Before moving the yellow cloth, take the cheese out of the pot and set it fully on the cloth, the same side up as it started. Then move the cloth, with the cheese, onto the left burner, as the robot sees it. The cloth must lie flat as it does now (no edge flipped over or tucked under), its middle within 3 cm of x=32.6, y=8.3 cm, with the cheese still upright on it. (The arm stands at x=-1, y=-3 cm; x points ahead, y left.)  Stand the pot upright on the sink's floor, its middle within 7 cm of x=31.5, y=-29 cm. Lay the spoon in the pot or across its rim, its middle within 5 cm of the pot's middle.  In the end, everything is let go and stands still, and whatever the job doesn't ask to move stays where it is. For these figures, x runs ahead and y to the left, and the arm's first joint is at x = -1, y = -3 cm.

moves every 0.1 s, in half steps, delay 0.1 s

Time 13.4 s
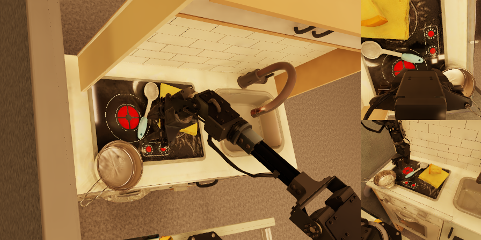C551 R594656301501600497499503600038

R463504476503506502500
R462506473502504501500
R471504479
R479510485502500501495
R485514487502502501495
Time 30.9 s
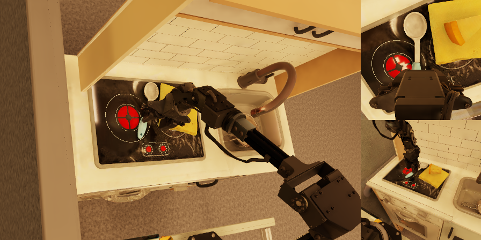C551 R601664308501600498403501523037

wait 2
R500508500
R500514500
R500528500
R501538498
R502534494
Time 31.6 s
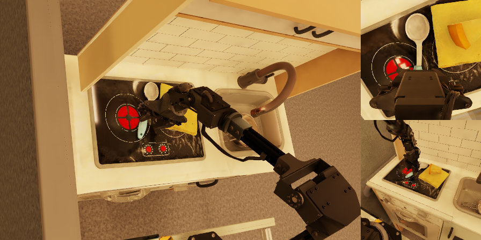C551 R600667309500600500403501523037

R502526494
R502512497498500499464
R502508497498500499464
R502504497498500499477
R502502497498500499484
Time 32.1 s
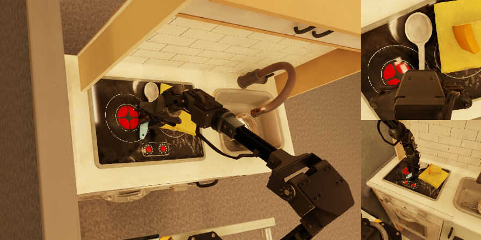C551 R600671309500600500403500523018

R502504497498500499484
R502504494498500499484
R501494498
R501488498
R501468498
R500452500
R500444500
R499442502
R499460504
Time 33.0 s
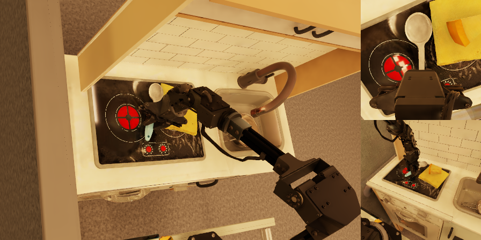C551 R600665308502600497403502523018

R499478504
R500488503
R499490502
R499490502
R499490502
R500492503
